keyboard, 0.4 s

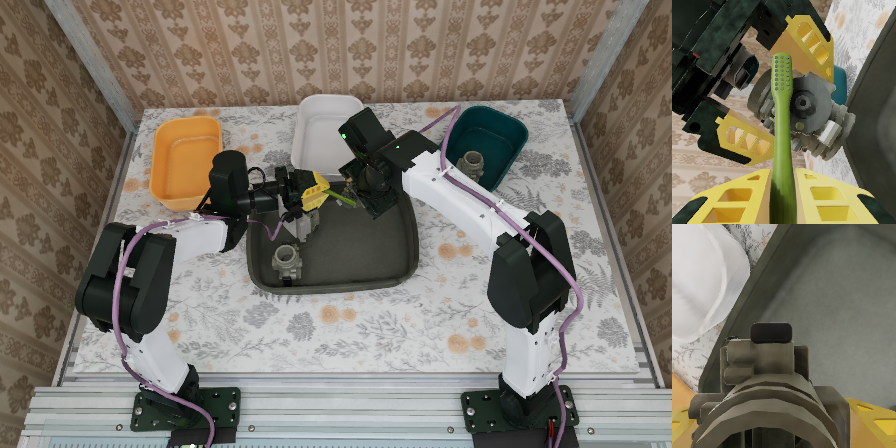R 16 788 531, -21 90 38, 56 43 -71, 59. L -60 769 526, 97 12 23, -6 96 -26, 12. Camera 956, -4 86 50, 100 5 0

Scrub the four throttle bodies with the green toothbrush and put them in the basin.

R> x41 L> a13 f22 w2 k8 q2 j2 x12
